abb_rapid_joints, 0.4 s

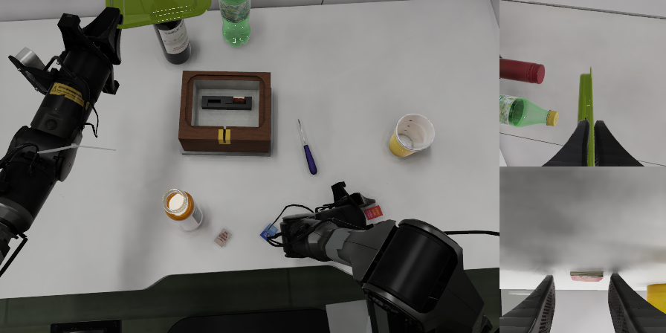R joints 53 121 -46 -44 66 -18, 218 -238 16, 22 -75 -62, 96 28 -1, 37. L joints -12 86 -57 16 -19 -110, 466 187 325, 95 -30 -13, 16 7 98, 3. Camera 97 7 862, 26 -1 -97, -4 -100 0
T_ROB_R: MoveAbsJ [53.1,121.4,-46.4,-44.0,66.4,-17.8], vmax, fine, tool0;
T_ROB_R: g_MoveTo 37.1;
T_ROB_L: MoveAbsJ [-12.4,85.9,-57.4,15.5,-18.8,-109.7], vmax, fine, tool0;
T_ROB_L: g_MoveTo 3.5;

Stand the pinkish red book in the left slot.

T_ROB_R: MoveAbsJ [53.0,121.5,-46.8,-43.8,65.6,-17.5], vmax, fine, tool0;
T_ROB_R: g_MoveTo 36.5;
T_ROB_L: g_MoveTo 0.0;
